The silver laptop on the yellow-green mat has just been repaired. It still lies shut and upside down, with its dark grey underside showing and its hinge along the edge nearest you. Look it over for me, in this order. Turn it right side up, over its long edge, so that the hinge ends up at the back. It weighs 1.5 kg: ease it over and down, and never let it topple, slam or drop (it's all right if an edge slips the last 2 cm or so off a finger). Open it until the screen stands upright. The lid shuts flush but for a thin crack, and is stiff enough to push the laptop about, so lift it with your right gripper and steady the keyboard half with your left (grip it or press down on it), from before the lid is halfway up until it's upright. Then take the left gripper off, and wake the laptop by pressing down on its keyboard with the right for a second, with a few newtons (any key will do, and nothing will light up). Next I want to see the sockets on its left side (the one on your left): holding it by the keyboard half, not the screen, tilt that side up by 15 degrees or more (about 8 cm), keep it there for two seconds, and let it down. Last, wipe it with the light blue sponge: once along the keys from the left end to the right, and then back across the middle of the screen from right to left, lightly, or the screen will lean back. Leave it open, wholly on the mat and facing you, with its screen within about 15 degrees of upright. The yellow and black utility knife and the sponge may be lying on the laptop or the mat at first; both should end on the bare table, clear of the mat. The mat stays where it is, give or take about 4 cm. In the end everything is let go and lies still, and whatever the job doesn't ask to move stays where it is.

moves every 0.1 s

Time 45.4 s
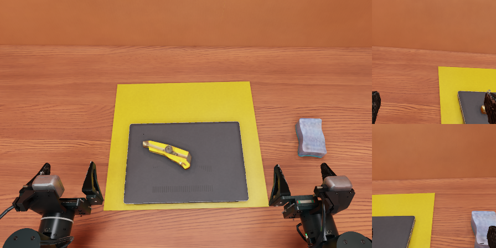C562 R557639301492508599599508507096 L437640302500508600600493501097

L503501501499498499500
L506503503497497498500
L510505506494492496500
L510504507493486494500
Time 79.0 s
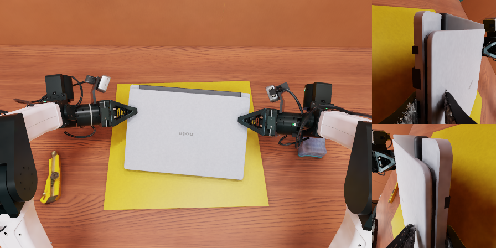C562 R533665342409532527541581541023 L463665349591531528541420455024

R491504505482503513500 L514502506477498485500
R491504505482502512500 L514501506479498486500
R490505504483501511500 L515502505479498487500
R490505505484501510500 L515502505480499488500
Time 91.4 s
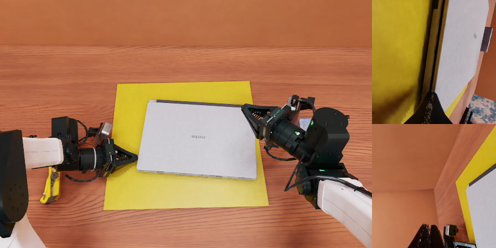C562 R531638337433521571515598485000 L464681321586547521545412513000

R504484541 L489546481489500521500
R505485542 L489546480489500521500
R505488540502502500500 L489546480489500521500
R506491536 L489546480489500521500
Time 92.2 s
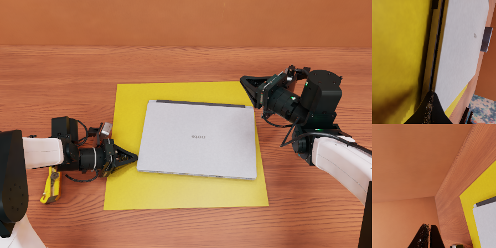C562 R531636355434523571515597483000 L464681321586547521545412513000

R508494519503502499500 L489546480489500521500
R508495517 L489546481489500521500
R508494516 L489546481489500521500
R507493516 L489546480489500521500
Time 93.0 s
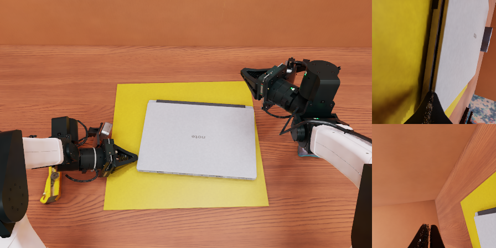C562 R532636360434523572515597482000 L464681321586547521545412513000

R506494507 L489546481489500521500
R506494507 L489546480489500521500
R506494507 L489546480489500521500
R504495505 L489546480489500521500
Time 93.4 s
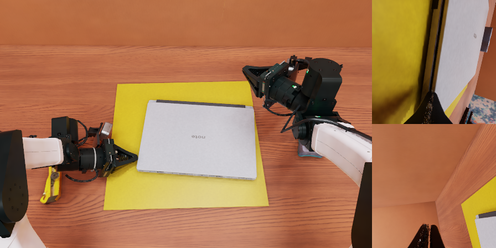C562 R533635362435522573515597483000 L464681321586547521545412513000

R502498502 L489546480489500521500
L489546481489500521500
L489545481489500521500
L489546481489500521500
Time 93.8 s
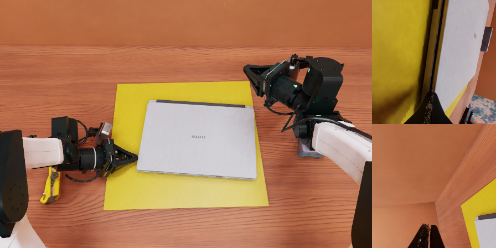C562 R534635362435522573516597484000 L464681321586547521545412513000

L489546480489500521500
L489546480489500521500
R501503496499499499500 L489543481489500519500
R503507492498497497500 L488539483490500518500
R508514482497494493500 L487532486492500516500
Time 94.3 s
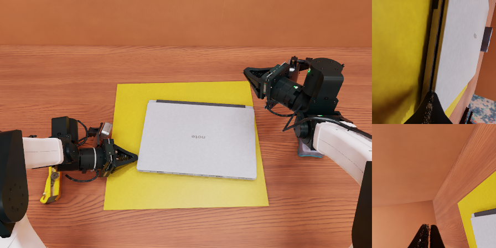C562 R534638361434527570517596480000 L464681321586547521545412514000

R511518473497491490500 L486524489494500513500
R512518466498489488500 L486517492496500510500
R511514462501487487500 L488499500502500502500
R508511463503486487500 L487490507505500500500
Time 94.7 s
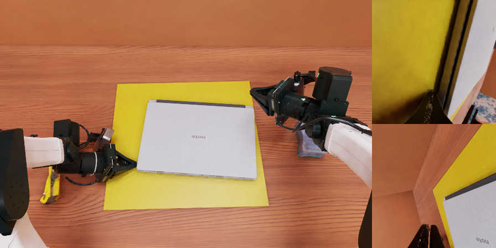C562 R539647353432540561527592470000 L463685317583553516550416519000

R509513463503486486500 L486487511507500499500
R509516463502485486500 L483484516510499499500
R510514466504486487500 L484484516510499499500
R510513468505485487500 L483487514510500500500
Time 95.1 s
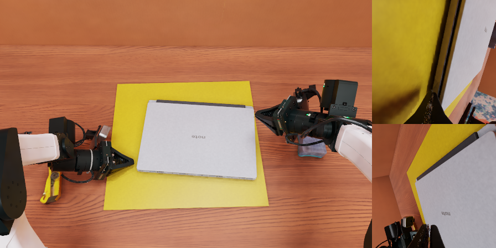C562 R542655341430553548541585467000 L461682318584551516549414518000

R511514468504485486500 L482490513510501502500
R511513470504485486500 L481492513510501503500
R512515473505486486500 L481496511509501504500
R513519474505487485500 L479499510509501505500
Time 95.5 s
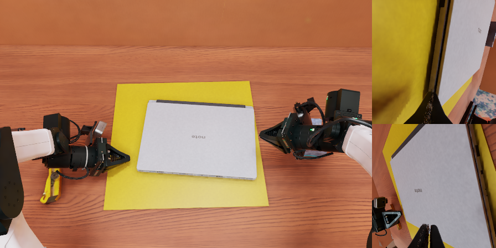C562 R546662329430563534556578470000 L459680320585551517549414513000

R512519478504490487500 L480501509507500506500
R509526475502491489500 L480503509507500506500
R507534471499493491500 L481504509506501506500
R504539470498495493500 L483505508506500506500
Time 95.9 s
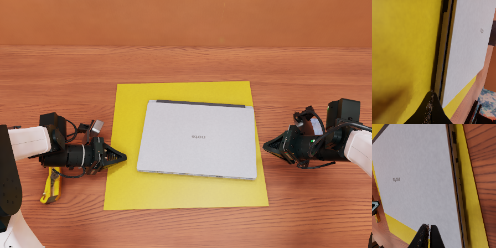C562 R548669323434569530565573477000 L456680321584552517551415509000

R501541473498497495500 L485505508506500505500
R498537477498498497500 L487505506504499504500
R495533478497499499500 L488506506504499504500
R491524482 L488506507504498504500
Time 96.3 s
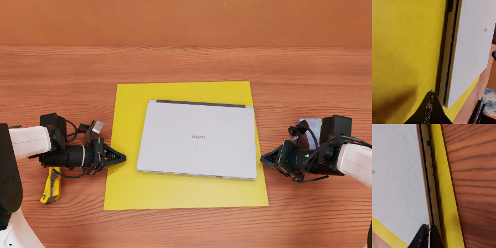C562 R548678318435570530567571480000 L456681321583553516553415508000

R488519484497500501500 L489506506504498503500
R485513486497500503500 L490507504503498503500
R481511486496500504500 L491508503501498502500
R478508485496500506500 L491508501
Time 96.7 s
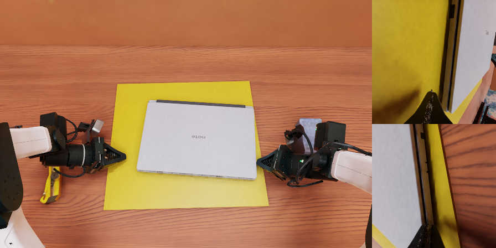C562 R546681318435569532567572482000 L456682322583553518553415506000

R477505485496501507500 L492509501
R474504483496500509500 L492509502501498502500
R471503482496499510500 L493510501501498502500
R473504480496499510514 L494511500
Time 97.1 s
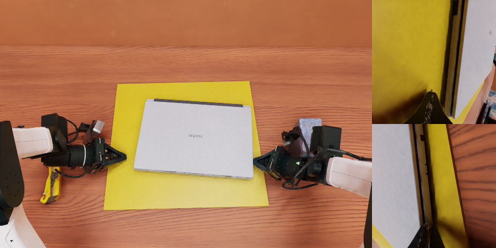C562 R543682318433565536564575482002 L455684323583553518553416505000

R476505479495499511506 L496511499
R481507480496498511500 L497510498
R486507483497498511500 L497510498
R488510483496498510505 L498509497498498502500
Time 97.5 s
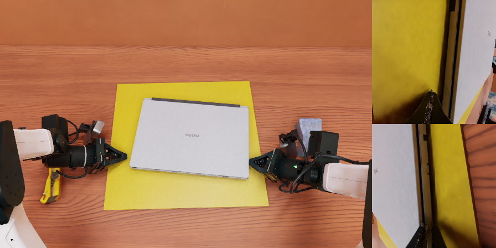C562 R541682318429559539558580485003 L456685323583552520552415504000

R490511482495498509506 L499509496498499502500
R488510482495498508505 L499508496
R486508481495497508500 L500507497498499502500
R484507481494497507500 L499506497
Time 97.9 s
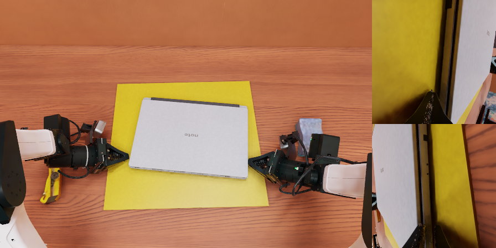C562 R540682318425553539553584487006 L457685323584551520551414505000

R483506481494496507500 L499506497499499501500
R483506481494496506500 L498505497
R483506481494496505500 L497505498
R484506481494496505500 L497505498
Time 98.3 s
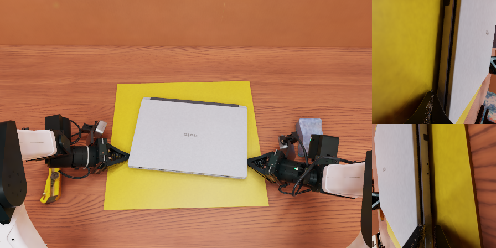C562 R540682318424552539551585487006 L458685323584551520551414505000

R484506481494496504500 L497505498
R484506481494496504500 L497505498
R484506481494496504500 L497505498
R484506481494496504500 L497505498
R484506481494496504500 L497505498
R484506481494496504500 L497505498
R484506481494496504500 L497505498
R486507482494497504500 L497505498
R487507482494497503500 L497505498
R491509483494498502500 L497506500
R495510484494498501500 L497506501499499503500
R499512486494499500500 L497506501499500504500
R503513488494500499500 L496507502499500505500
R502511490495500498500 L496507503499500505500
R502510492496500497500 L496507503499500505500
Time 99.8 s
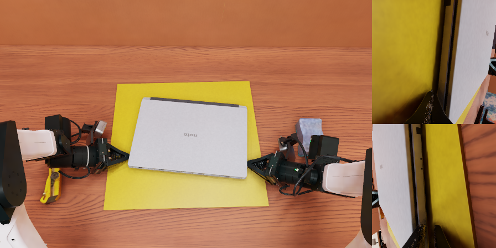C562 R540683317423552537551585486006 L458685323584551520551414506000

R500510492497500498500 L497506504500500505500
R498509492497500499500 L498506504500500504500
R495509491496500500500 L499506504500500504500
R492508491496499501500 L500506504500500503500
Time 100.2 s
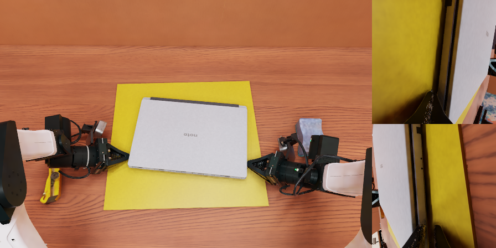C562 R540683317423552537550585486006 L458685323584551520550414507000

R493508491496500501500 L500506504501501503500
R491507491496499501500 L501505504501501503500
R489506490496499502500 L502505504
R488506489496498502500 L502505504
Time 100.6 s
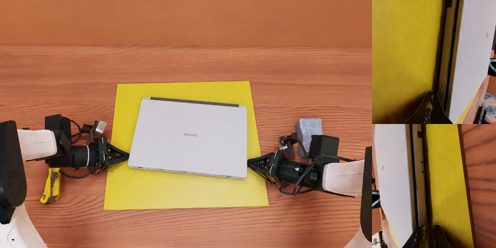C562 R540683318423551538550586487006 L458685324584551520550414507000

R487506488496498502500 L502505503501501502500
R487506487495498502500 L502505503
R487506486495497502500 L502505503
R487506486495497502500 L502505502
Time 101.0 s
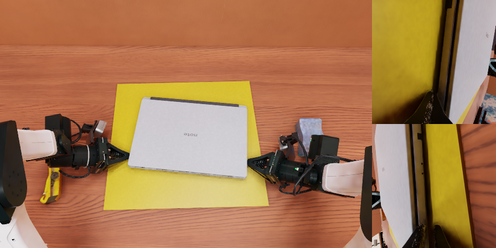C562 R540683318423551539549586487006 L458685324584551520550414507000

R487506486496497502500 L502505502
R487506486495497502500 L502505503
R487506486495497502500 L502505502
R487506486495497502500 L502505502
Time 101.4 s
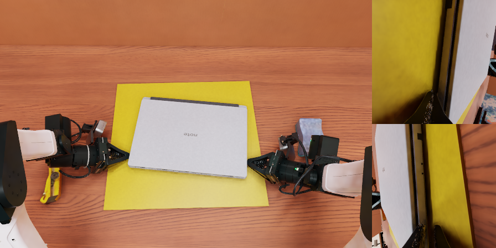C562 R540683318423550539549586486006 L458685324584551520550414507000

R488506486495497502500 L502505502
R489506487495497501500 L502505502
R490506487495497501500 L501505502
R492507487495498500494 L500506502501502503500
R496508489496498498494 L499506502501501504500
R500508490496500497500 L498506502501501504500
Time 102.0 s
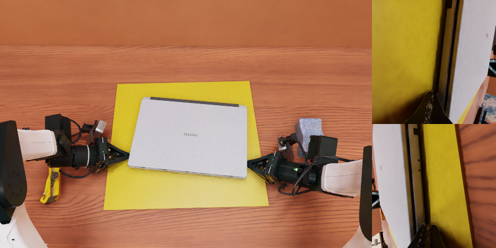C562 R540684318423551538550586485000 L458685324584551520550414507000

R503507492497500496500 L497506502500501505500
R504507492497501496500 L497507502500501505500
R505507493497501496500 L496507502500501505500
R505507493497501496514 L496507502500501505500
